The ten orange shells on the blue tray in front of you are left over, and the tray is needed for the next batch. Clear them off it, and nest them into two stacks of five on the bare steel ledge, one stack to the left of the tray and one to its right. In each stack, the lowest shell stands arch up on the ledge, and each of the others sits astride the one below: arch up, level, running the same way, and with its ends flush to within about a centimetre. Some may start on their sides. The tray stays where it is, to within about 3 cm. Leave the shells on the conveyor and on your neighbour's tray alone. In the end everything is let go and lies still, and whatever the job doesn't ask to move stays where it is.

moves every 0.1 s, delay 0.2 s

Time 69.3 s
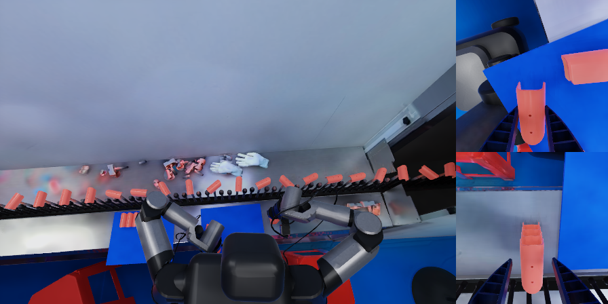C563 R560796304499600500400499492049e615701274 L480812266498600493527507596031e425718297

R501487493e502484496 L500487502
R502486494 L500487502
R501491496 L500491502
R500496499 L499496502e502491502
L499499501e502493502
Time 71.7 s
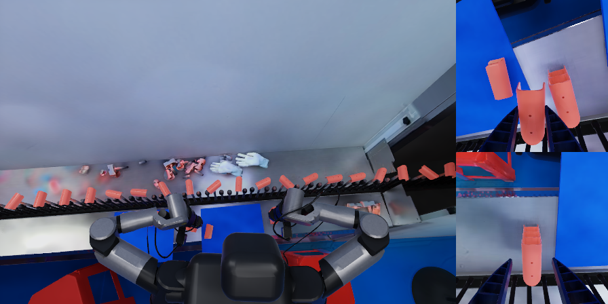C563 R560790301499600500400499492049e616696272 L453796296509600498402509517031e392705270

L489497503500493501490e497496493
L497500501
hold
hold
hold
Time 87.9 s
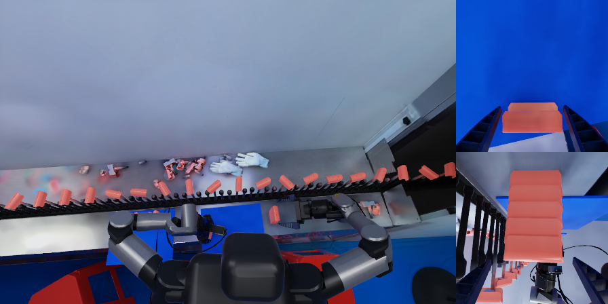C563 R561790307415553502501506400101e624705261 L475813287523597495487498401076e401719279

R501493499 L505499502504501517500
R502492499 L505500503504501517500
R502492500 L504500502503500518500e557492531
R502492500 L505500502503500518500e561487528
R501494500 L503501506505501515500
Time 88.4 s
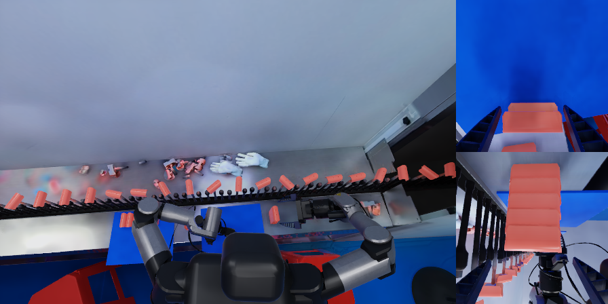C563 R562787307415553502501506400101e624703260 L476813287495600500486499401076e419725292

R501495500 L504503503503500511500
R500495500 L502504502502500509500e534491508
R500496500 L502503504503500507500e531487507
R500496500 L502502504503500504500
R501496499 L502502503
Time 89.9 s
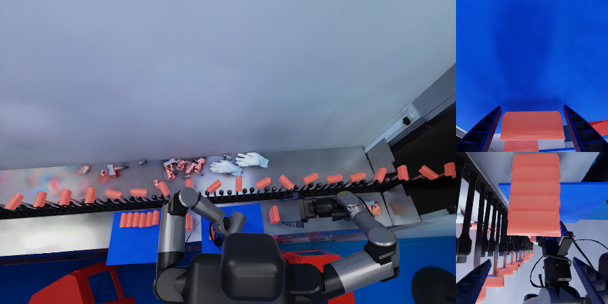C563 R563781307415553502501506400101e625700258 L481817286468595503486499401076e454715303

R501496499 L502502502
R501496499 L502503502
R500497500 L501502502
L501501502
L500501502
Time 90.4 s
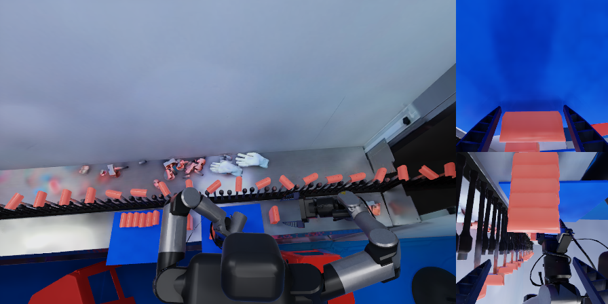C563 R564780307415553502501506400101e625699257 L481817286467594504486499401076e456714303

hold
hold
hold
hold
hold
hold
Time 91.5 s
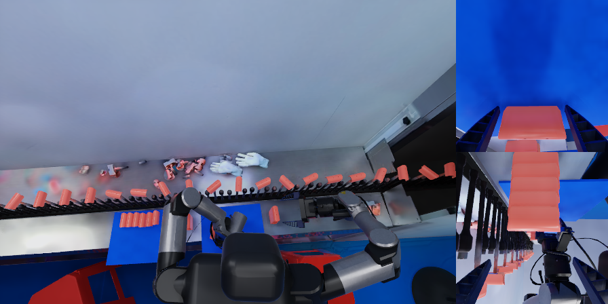C563 R564779307415553502501505400101e625699257 L481818287467594504486500401083e456714303

L500493500
L500487500
L500484501
L500484501e501481501
L500484501e503480500
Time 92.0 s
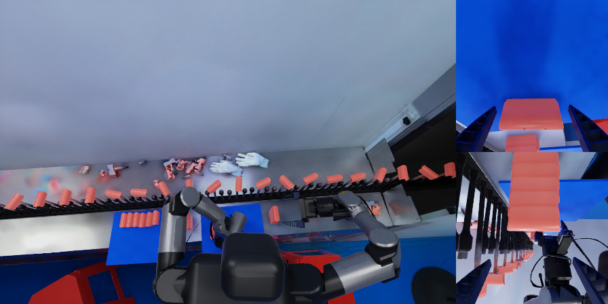C563 R564779307415553502501505400101e625699257 L481815286467594504486500401088e455712303

L500485502
L500490501
L500496500
hold
hold
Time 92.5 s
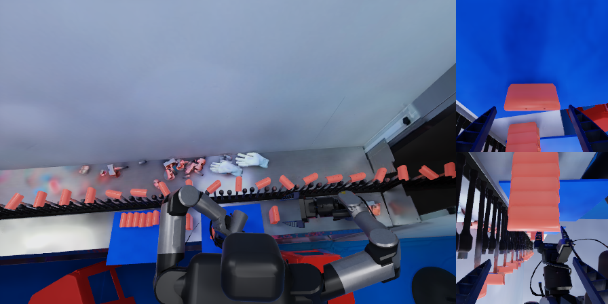C563 R564779307415553502501505400101e625699257 L481809287468595504486500401088e456706303

hold
L499499501499501500500e498499500
L499500501499503499500e497499500
L500500501498506499500e495499500
L499501501496510498500e494498500
L499502502495512498500e491498500
L498502502495515498500e490498500
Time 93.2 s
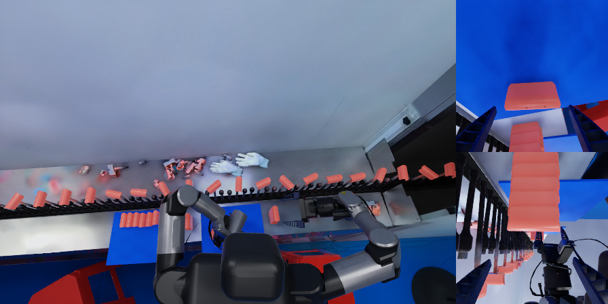C563 R564779307415553502501505400101e625699257 L481808287469595504479497402088e454705303

L498502502494517497500e488497500
L497502501493519496500e486496500
L497502502493520496500e485496499
L497502502494522496500e485496499
L497502502494523495500e484496498
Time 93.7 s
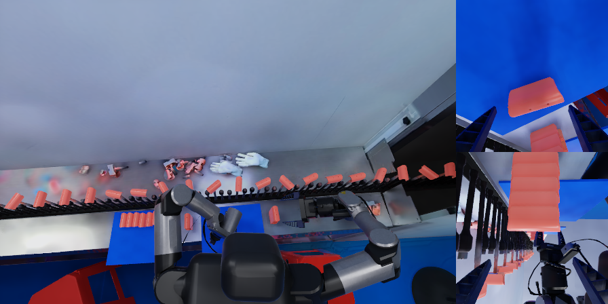C563 R564779307415553502501505400101e625699257 L481809288475597502450489414088e449703303

L497501500494524495500e483496498
L497501500495524495500e483496498
L497501499495525495500e484497497
L497500500495525495500e484497497
L498500500496524495500e484497497
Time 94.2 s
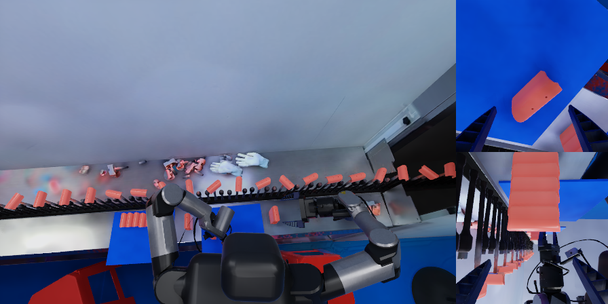C563 R564779307415553502501505400101e625699257 L480809289484599502420488441088e442701302

L498500499497523495500e486497496
L498500498497522496500e487497496
L498499499498521496500e487498496
L499499499499519496500e488498496
L499499498499516496500e489498496
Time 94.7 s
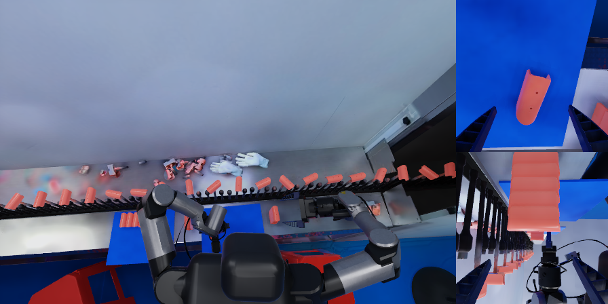C563 R564779307415553502501505400101e625699257 L479809289492600500402492483088e434699301

L500500498499514497500e491498497
L499500499499512497500e493499497
L500500498499509498500e494499498
L499500499500504499500e497500499
Le499500499
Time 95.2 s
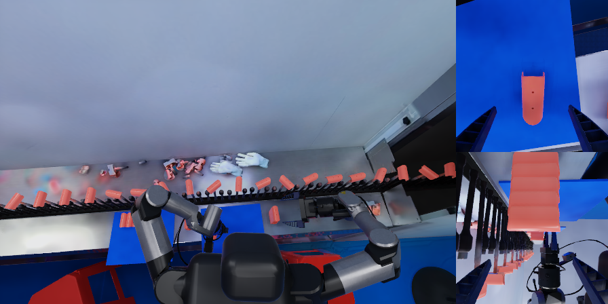C563 R564779307415553502501505400101e625699257 L479809288499600500401499513088e429698299

hold
hold
hold
hold
L500500500500501500460
L500501500500501500460
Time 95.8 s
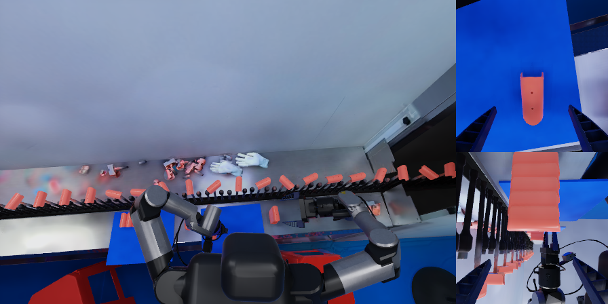C563 R564779307415553502501505400101e625699257 L479809288500600500401500515088e428699299

L500503500500500500466e491515498
L500506500500500500485e489521498
L501507500500500500495
L501506500
L501505500e492517497
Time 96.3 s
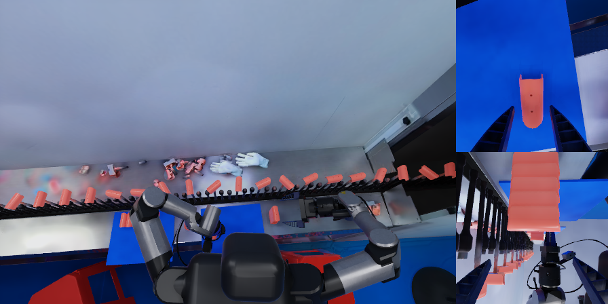C563 R564779307415553502501505400101e625699257 L479810288500600500401500516043e426702298

L500505500e489520495
L501505499
L500505500
L500505501
L500506500e494513496
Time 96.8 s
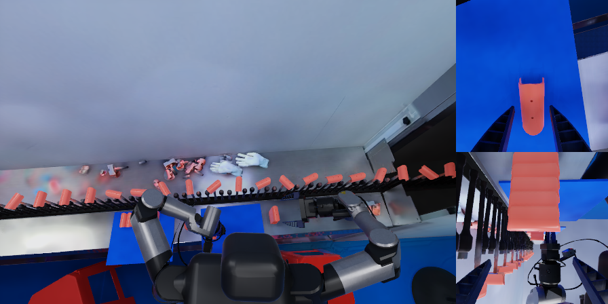C563 R564779307415553502501505400101e625699257 L479813288500600500401499516043e423710297

L500506499e493515496
L501505499
L500505501
L500504501
L500502500
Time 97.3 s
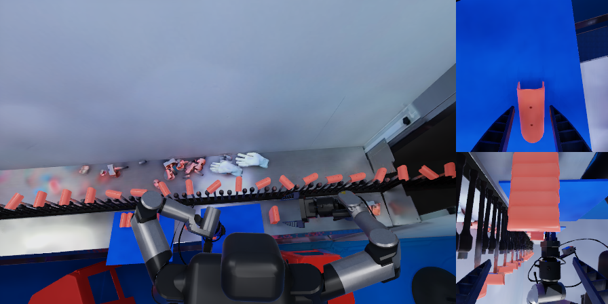C563 R564779307415553502501505400101e625699257 L479815288499600500401499516043e422714296

Le497505498
Le497505498
hold
hold
hold
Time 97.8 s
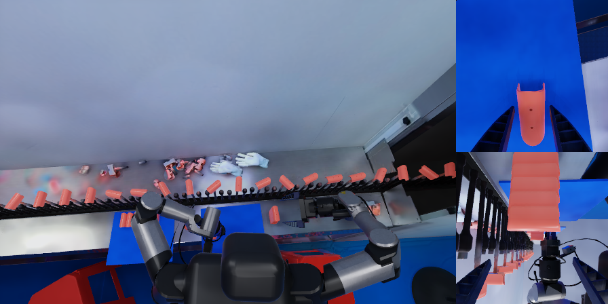C563 R564779307415553502501505400101e625699257 L479816288499600500401499516043e421716296

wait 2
L500500500500500500479
L500500500500500500479
L500494500500500500488
L500488500500500500492
L501484500500500499492
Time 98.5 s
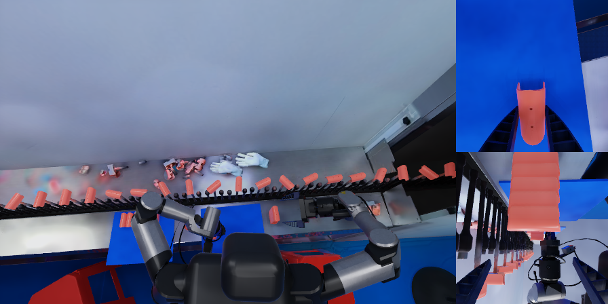C563 R564779307415553502501505400101e625699257 L479816288499600500401499516031e421715296

L501487500500500499492
L500493500
L500497499
hold
hold
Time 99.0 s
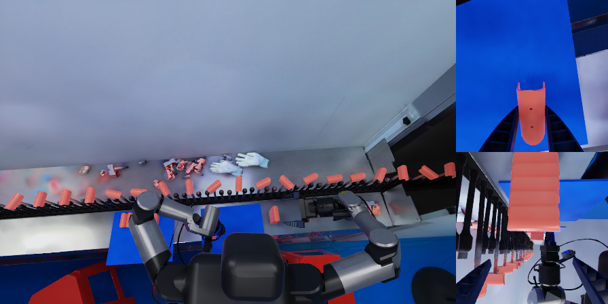C563 R564779307415553502501505400101e625699257 L479811288500600500401500516031e420712295

hold
L497497502e497498499
L489491508499497500490e485495492
L477483515499493500490e470491483
L465476519499490499490e459487472
L456470519499489499490e454482463
L451466517500489499490e456478457
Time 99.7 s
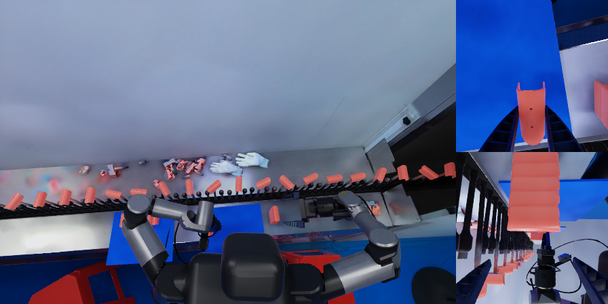C563 R564779307415553502501505400101e625699257 L474807291500600499401500512031e414710292

L450465513501490500490e462476455
L453468508501492500490e470477457
L463474504501495500490e479481464
L477484501501497501490e489488478
L491494500e496496492
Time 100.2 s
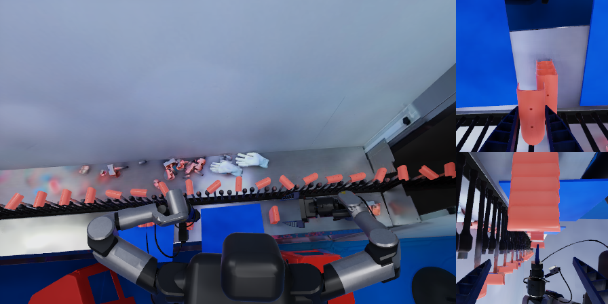C563 R564779307415553502501505400101e625699257 L449789299501600500400501495030e393699271

L499499499
hold
hold
hold
L500504499
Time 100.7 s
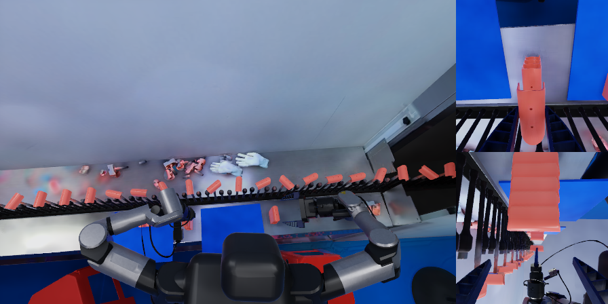C563 R564779307415553502501505400101e625699257 L445786300500600501400500493030e391696266

L500507499
L501509500
L501509500
L500508500
L500506500
L501506500
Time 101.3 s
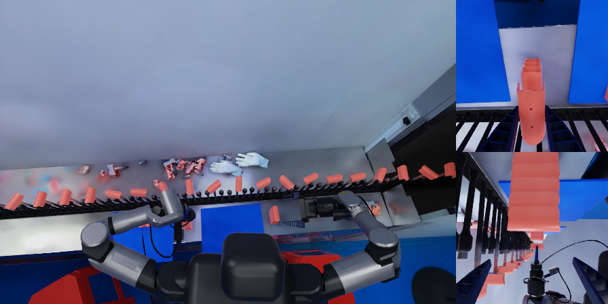C563 R564779307415553502501505400101e625699257 L445789299500600500400500494030e391697267

L501506500
L500506500
L500506500
L501506500
L501506500500499499490
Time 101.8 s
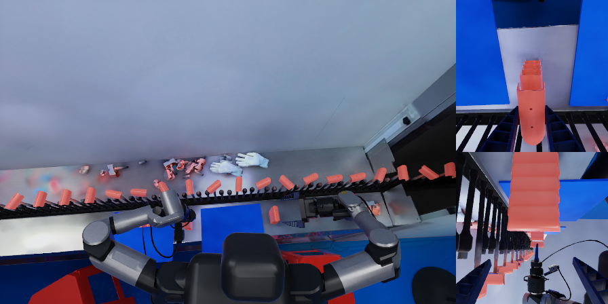C563 R564779307415553502501505400101e625699257 L445791299500600500400500494031e391699267

L501506500
L500506500
L500506500
L500505500
L500503500
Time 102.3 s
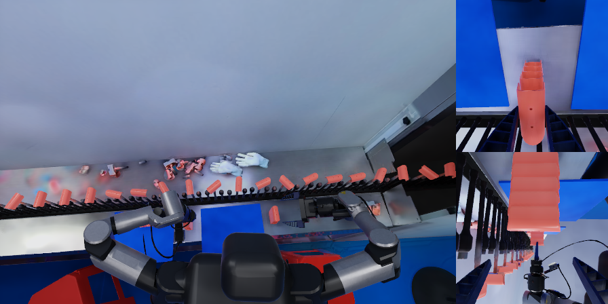C563 R564779307415553502501505400101e625699257 L445794299501600500400501493031e391700268

hold
hold
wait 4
L500500500500500500540
L500500500500500500540
L500494499500500500540
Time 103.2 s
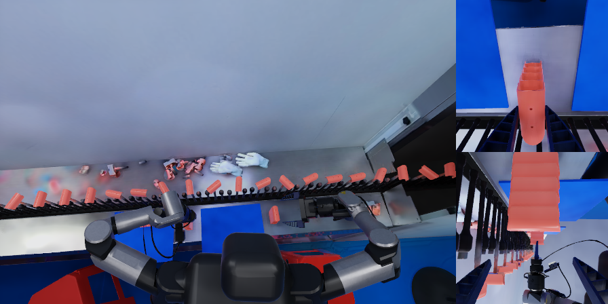C563 R564779307415553502501505400101e625699257 L445795299501600500400501493031e391700268

L500488498500500500540
L500484498500500500530
L500483499500501500515
L500485499
L500485499
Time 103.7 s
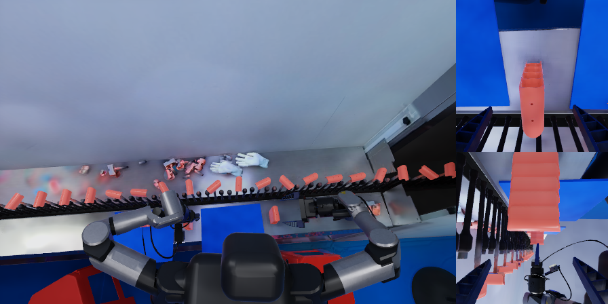C563 R564779307415553502501505400101e625699257 L445791298501600499400501492100e391698267

L500484498
L500483499
L500484499
L500484499
L500490500
